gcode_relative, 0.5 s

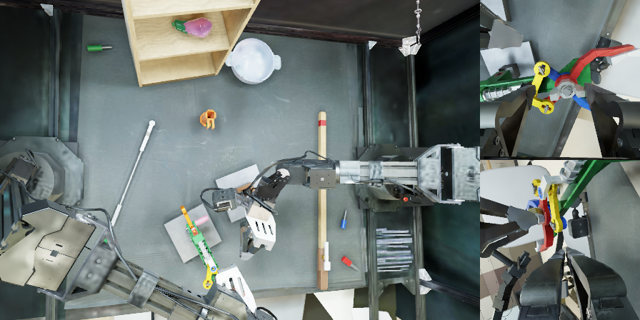R -170 7 152, -83 28 -49, 46 -15 -87, 0. L -234 44 172, 2 0 -100, -96 -28 -2, 55. Camera -4 200 850, 6 -26 -96, -1 -97 26

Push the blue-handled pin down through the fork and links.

T2 G91 G1 X-0.5 Y0.0 Z17.6 A0.0 B0.0 C0.0 S56.2
